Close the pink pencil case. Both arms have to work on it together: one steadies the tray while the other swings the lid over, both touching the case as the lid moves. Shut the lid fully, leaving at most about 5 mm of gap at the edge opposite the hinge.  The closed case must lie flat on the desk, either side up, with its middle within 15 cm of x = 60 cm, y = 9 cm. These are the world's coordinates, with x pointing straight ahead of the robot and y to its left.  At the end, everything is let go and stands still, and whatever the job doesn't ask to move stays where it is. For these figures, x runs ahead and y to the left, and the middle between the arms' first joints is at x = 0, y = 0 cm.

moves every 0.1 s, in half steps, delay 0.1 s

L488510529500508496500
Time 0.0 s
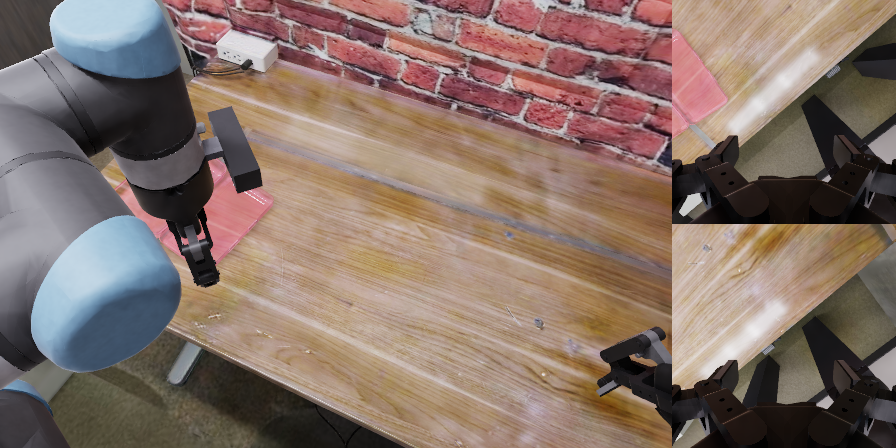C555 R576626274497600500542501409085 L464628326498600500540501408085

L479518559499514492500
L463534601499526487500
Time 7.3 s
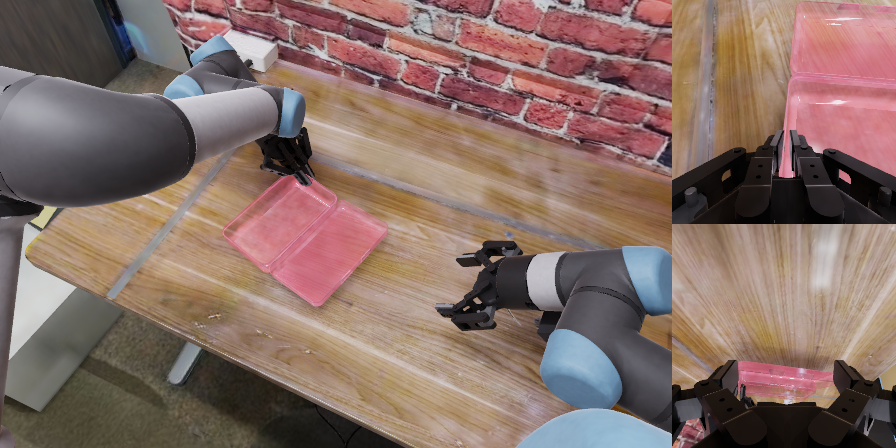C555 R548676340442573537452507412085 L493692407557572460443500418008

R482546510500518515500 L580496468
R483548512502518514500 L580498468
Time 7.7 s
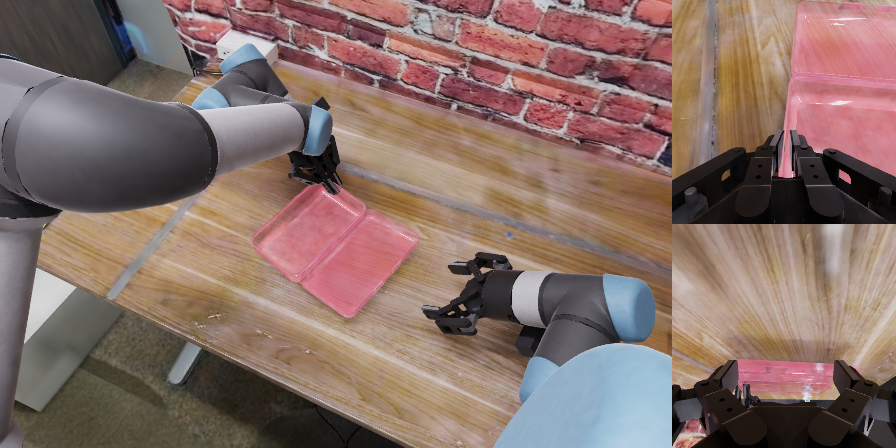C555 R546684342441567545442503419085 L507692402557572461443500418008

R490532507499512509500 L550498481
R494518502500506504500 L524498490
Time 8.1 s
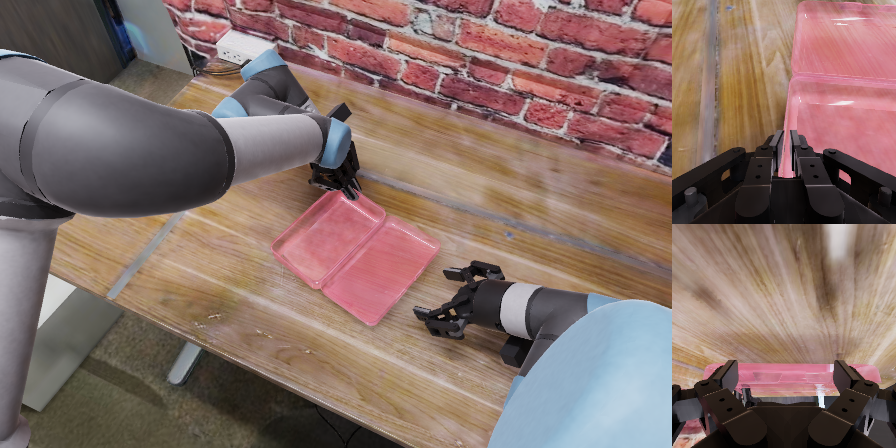C555 R544689343441564549436501423085 L515693399557572461443500418008

hold
hold
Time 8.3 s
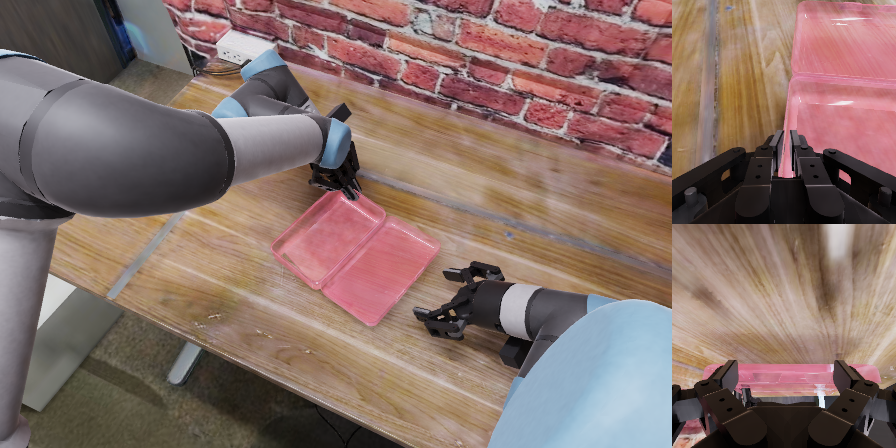C555 R544689343441564549436500423085 L515693399557572461443500418008

hold
R482524503498504501500
R462548508498508501500
R455556513498506501500
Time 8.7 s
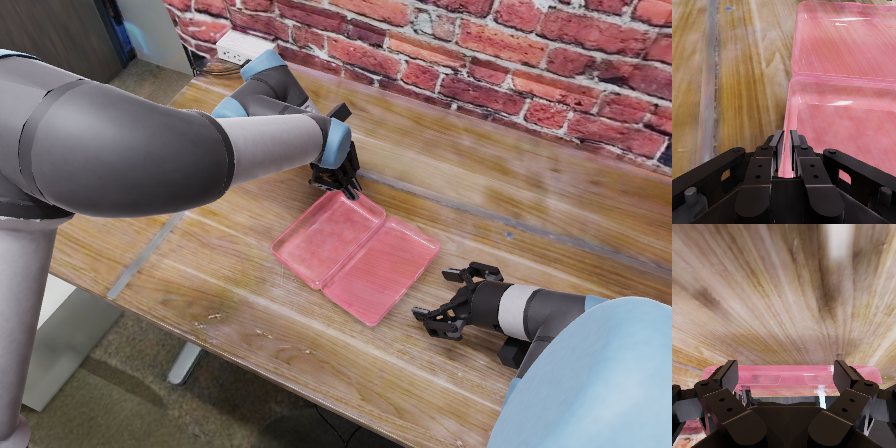C555 R542691343441564550435500424085 L515692399557572461443500418008

R466544517
R476522519
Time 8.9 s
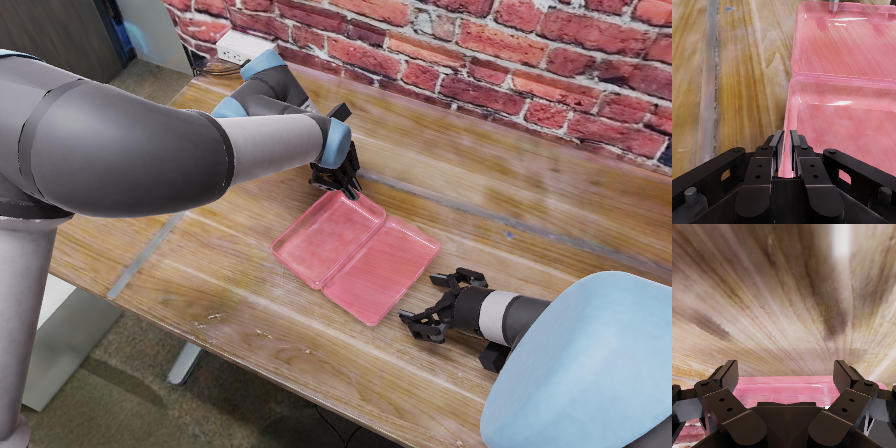C555 R538695345442564551434500425085 L515692399558572461443500417008

R478510520
R485482515
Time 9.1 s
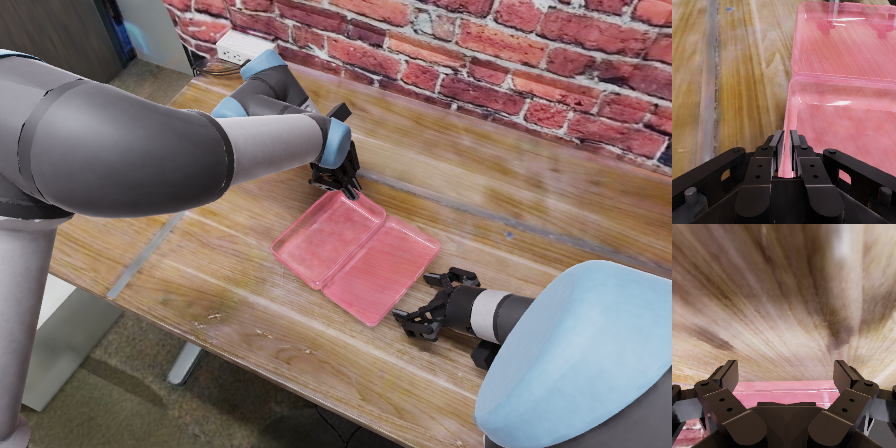C555 R536697346442564550434499425085 L515692399558572461443500417008

R489464511
R491440510
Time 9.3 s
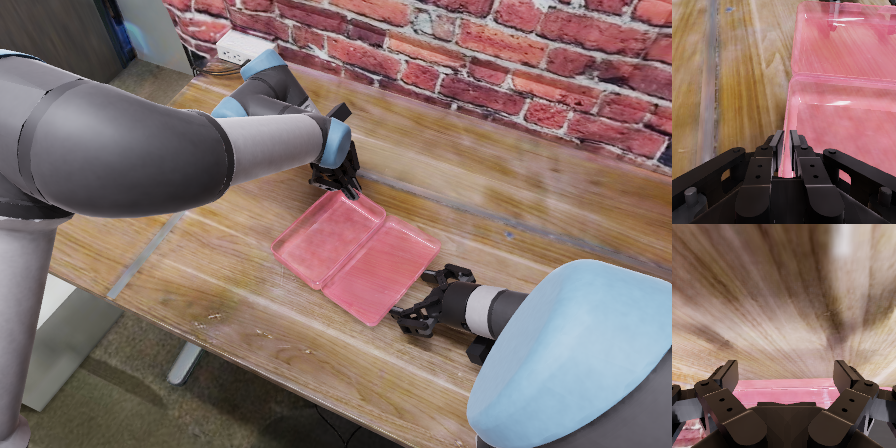C555 R535696347442564550434499425085 L515692399558572461443500417008

R488432514
R477420523497500493500
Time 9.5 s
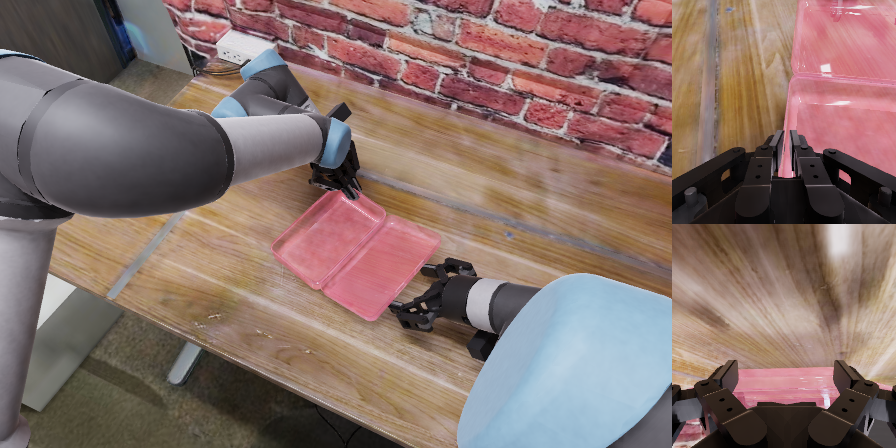C555 R534691348442564550434499425085 L515692399558572461443500417008

R469416530493500488500
R457416542488500483500
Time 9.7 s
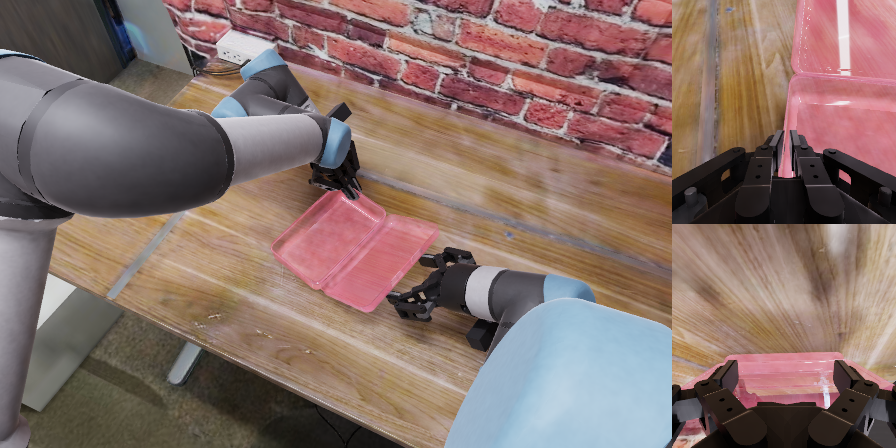C555 R532684350443566549434499425085 L515692399558572461443500418008

R451422547487500484500
R439438556486500482500
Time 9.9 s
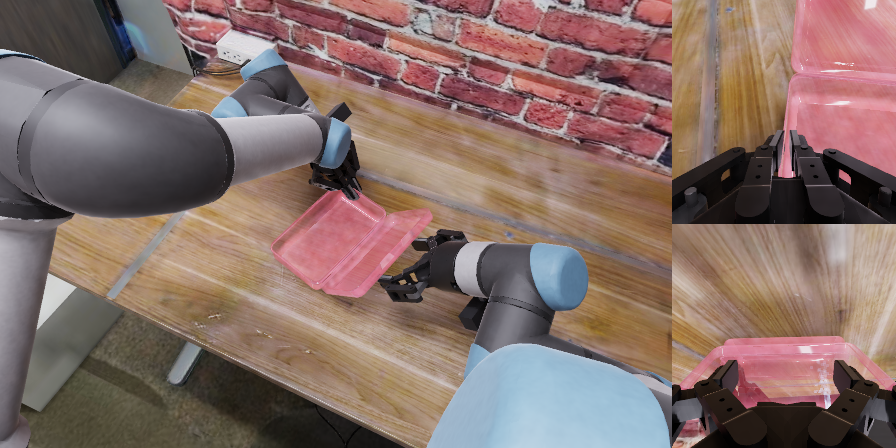C555 R528677353447571546434499425085 L515692399558572461443500418008

R434448559486500482500
R429468563488500481500
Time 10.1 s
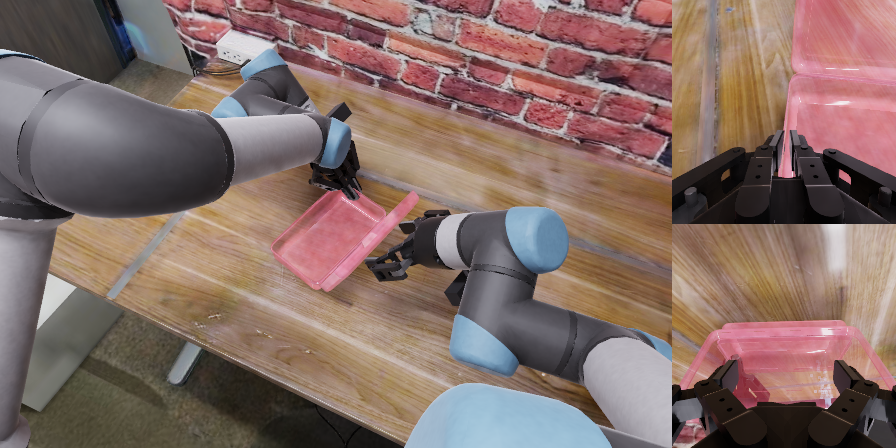C555 R523672358450575543434499425085 L515692399558572461443500418008

R429480563487500484500
R431502562487500484500
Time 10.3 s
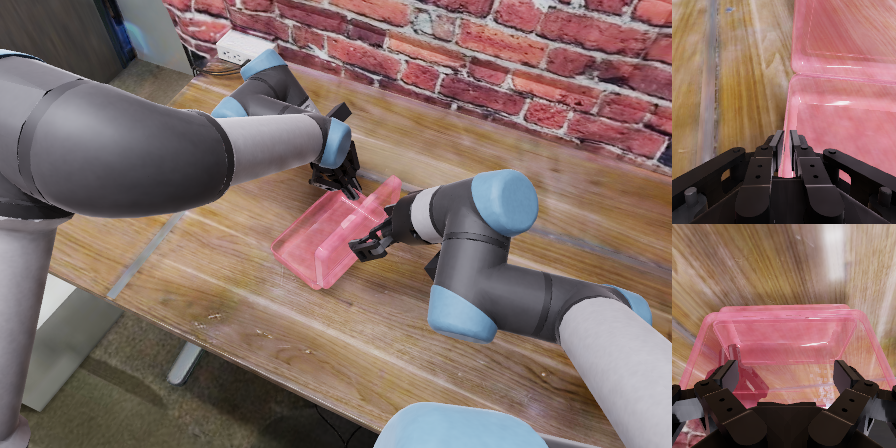C555 R517669364455580540434500425085 L515692399558572461443500418008

R434512559487500484500
R441528551487500486500
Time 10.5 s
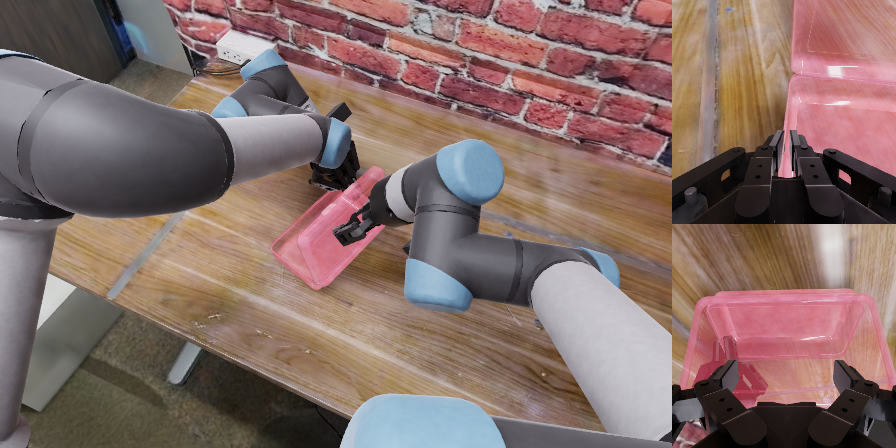C555 R511669369459583536434500425085 L515692399558572461443500418008

R448534546488500488500
R461538536491500489500
